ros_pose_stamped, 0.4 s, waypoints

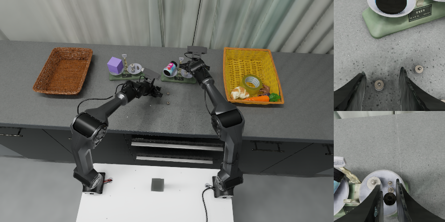R 542 -155 120, 71 -3 -71, -5 -100 -2, 13. L 447 36 53, 62 -34 -71, -49 -87 -1, 40. Camera -174 -18 882, 51 -1 -86, 2 -100 2
right_pose: {position: {x: 0.5419, y: -0.1554, z: 0.1200}, orientation: {x: 0.923, y: -0.028, z: 0.383, w: 0.003}}
right_gripper: {position: 0.0131}
left_pose: {position: {x: 0.4469, y: 0.0359, z: 0.0533}, orientation: {x: 0.894, y: -0.234, z: 0.370, w: 0.093}}
left_gripper: {position: 0.0403}

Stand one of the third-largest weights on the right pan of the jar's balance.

right_pose: {position: {x: 0.5469, y: -0.1553, z: 0.0950}, orientation: {x: 0.923, y: -0.027, z: 0.385, w: 0.003}}
right_gripper: {position: 0.0091}
left_pose: {position: {x: 0.4509, y: 0.0360, z: 0.0353}, orientation: {x: 0.893, y: -0.237, z: 0.371, w: 0.094}}
left_gripper: {position: 0.0399}
